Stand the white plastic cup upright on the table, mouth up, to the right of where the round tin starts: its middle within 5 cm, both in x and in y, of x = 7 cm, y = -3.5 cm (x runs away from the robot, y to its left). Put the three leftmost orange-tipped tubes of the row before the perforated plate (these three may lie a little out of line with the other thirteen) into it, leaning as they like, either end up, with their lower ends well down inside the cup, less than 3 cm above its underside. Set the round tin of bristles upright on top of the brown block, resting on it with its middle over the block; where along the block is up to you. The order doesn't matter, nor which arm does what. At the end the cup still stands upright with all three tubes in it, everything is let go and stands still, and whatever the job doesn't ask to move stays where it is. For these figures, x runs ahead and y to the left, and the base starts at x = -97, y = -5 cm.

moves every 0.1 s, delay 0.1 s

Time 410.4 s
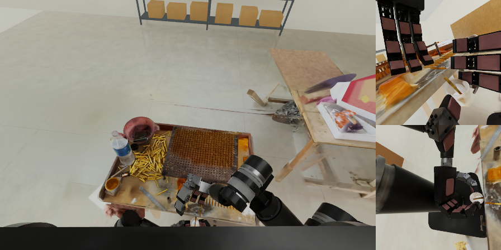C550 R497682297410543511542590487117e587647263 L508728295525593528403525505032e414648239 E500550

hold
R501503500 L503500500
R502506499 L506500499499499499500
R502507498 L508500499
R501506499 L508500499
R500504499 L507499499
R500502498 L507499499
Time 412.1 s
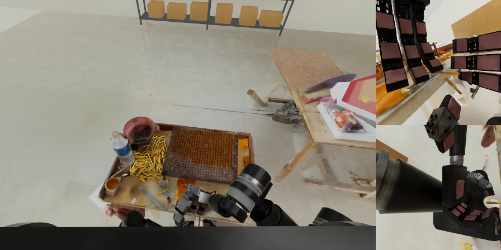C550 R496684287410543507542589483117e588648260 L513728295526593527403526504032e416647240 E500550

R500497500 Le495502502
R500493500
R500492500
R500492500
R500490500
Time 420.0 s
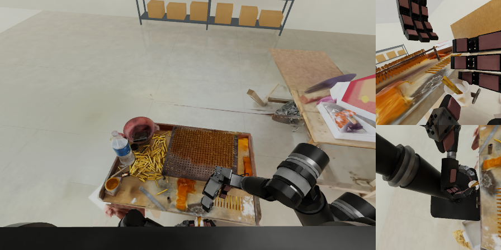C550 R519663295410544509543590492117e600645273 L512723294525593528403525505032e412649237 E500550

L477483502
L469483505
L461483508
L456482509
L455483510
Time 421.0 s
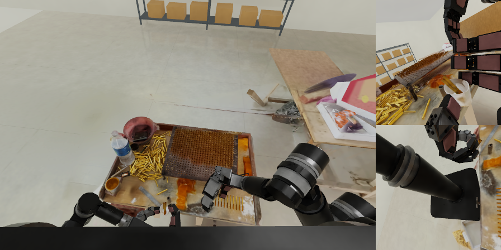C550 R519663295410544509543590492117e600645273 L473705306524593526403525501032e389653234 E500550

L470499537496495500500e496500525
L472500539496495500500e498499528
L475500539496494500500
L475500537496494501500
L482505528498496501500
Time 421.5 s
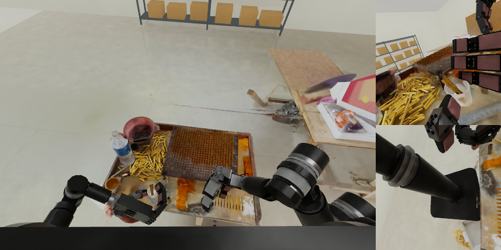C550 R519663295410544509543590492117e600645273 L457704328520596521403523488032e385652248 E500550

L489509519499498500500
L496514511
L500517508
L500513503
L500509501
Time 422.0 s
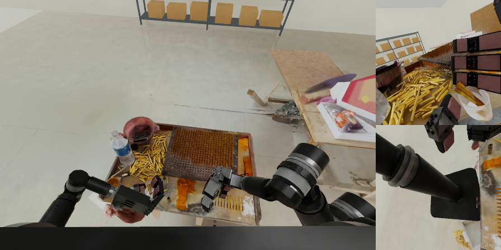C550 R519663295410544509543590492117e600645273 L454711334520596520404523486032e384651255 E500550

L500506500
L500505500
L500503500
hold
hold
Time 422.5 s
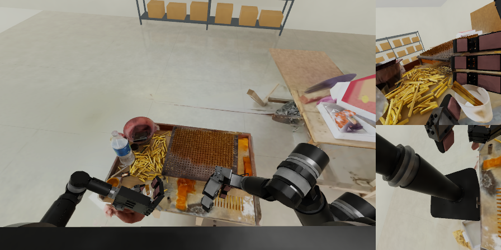C550 R519663295410544509543590492117e600645273 L454713334520596520404523486032e384651256 E500550

hold
L500499500500500500527
L499497500500500500527
L497498497500500500508
L495499494
L495499491
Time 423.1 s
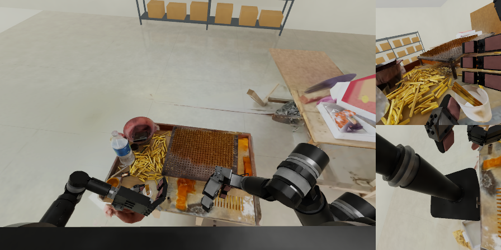C550 R519663295410544509543590492117e600645273 L453712334520596520404523486059e384651255 E500550

L496500489
L498501489
L499501489
L501502491
L503503493
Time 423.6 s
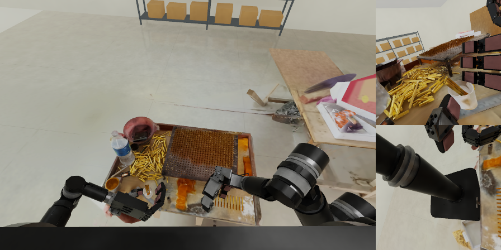C550 R519663295410544509543590492117e600645273 L452712328520596520404523486059e383652250 E500550

L502501496
hold
hold
hold
L500500500500500500474
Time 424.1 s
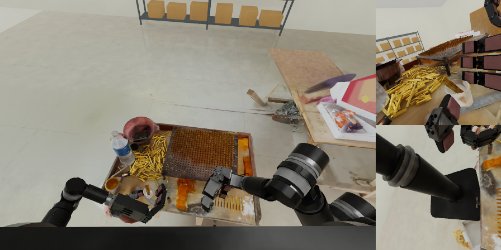C550 R519663295410544509543590492117e600645273 L452713327520596520404523486059e383652249 E500550

L500500500500500500474
hold
hold
hold
hold
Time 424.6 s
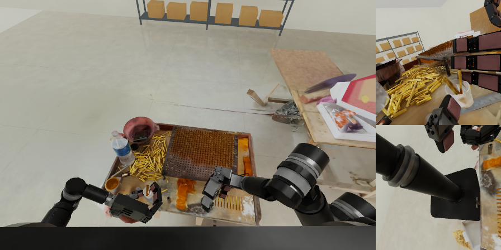C550 R519663295410544509543590492117e600645273 L452713327520596520404523486033e383652249 E500550

L500498501
L501495501
L501495503
L501496504
L500497503
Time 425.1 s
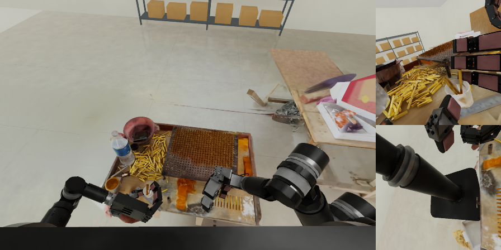C550 R519663295410544509543590492117e600645273 L453711328520596520404523486033e383652249 E500550

hold
hold
hold
L501500505
L502499510
L502500512
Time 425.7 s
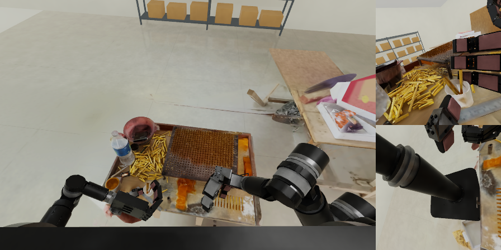C550 R519663295410544509543590492117e600645273 L453710330520596520404523486033e383652251 E500550

L502501512
L502502510
L502503508
L501504504
L500504501
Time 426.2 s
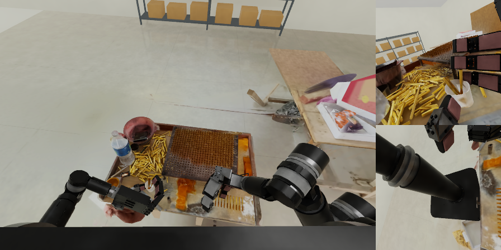C550 R519663295410544509543590492117e600645273 L454711335520596520404523486033e384651256 E500550

L500504500
L500503500
hold
hold
hold
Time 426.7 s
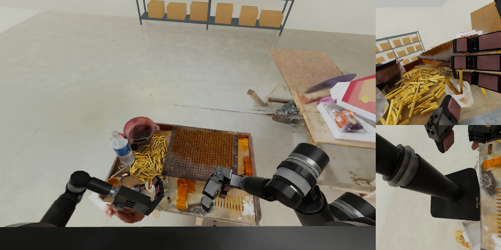C550 R519663295410544509543590492117e600645273 L454713335520596520404523486033e384651256 E500550

hold
L500501500500500500527
L499501500500500500527
L498500499500500500507
L498500499
L497499498
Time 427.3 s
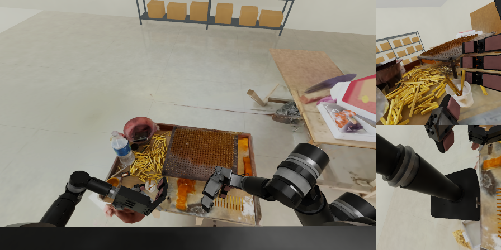C550 R519663295410544509543590492117e600645273 L454713335520596520404523486059e384651256 E500550

L497498498
L496496494
L496493489
L496492486
L495492486
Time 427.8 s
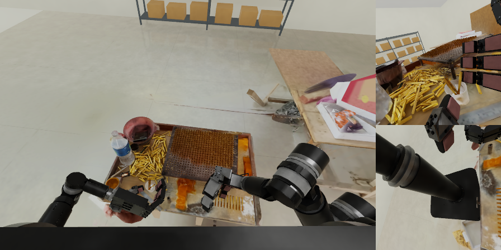C550 R519663295410544509543590492117e600645273 L452710331520596520404523486059e383651252 E500550

L494490484
L494488481
L492483473
L490479468
L488477465
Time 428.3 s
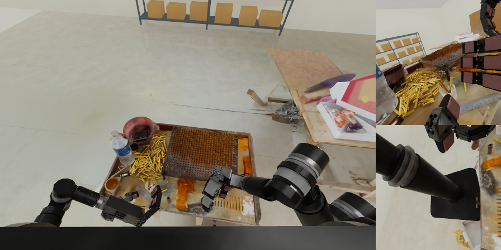C550 R519663295410544509543590492117e600645273 L448702320520596520404523486059e380652240 E500550

L488476464
L493487478
L498499495
hold
hold
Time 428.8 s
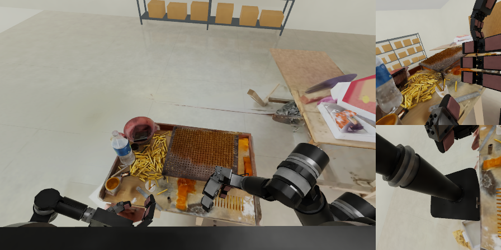C550 R519663295410544509543590492117e600645273 L445695309520596520404523486059e377651228 E500550

hold
hold
hold
hold
hold
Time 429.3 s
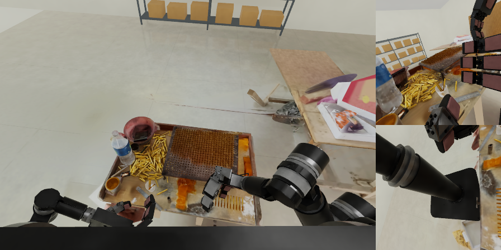C550 R519663295410544509543590492117e600645273 L445695309520596520404523486059e377651228 E500550

hold
hold
hold
hold
hold
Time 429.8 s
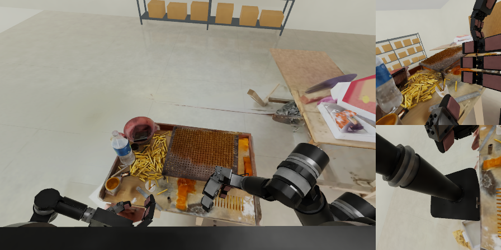C550 R519663295410544509543590492117e600645273 L445695309520596520404523486059e377651228 E500550

done
